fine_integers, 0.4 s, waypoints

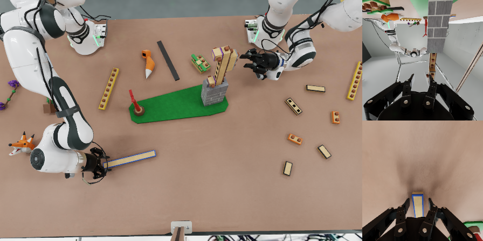R 702 -335 19, -9 33 -94, -97 -22 1, 58. L 288 311 224, 22 -90 37, 97 24 2, 47. Camera 867 30 1046, -34 -1 -94, 2 100 -2
70242,-33473,1941,-22744,18147,4105,5762,28792,31107,22437,7926,9910,-11473,4673

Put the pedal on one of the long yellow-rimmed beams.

70546,-33204,1677,-22726,18155,3893,5734,28801,31096,22458,7919,9896,-11472,4664
